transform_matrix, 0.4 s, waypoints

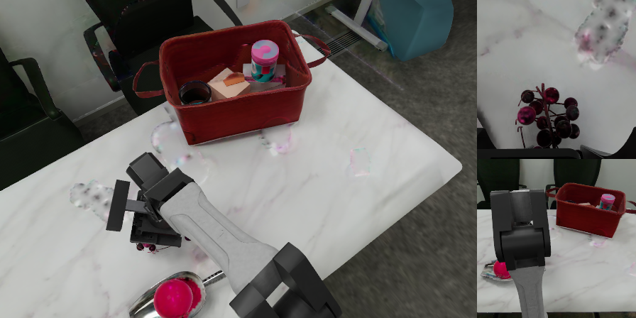R 404 -54 67, 33 26 -91, 58 -82 -2, 55. Camera 170 19 771, 27 -39 -88, -82 -57 0
matrix: 0.748 0.576 0.332 0.404 0.514 -0.817 0.259 -0.054 0.420 -0.023 -0.907 0.067; gripper: 0.055

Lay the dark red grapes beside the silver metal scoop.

matrix: 0.728 0.577 0.369 0.383 0.511 -0.817 0.269 -0.057 0.457 -0.007 -0.889 0.071; gripper: 0.014
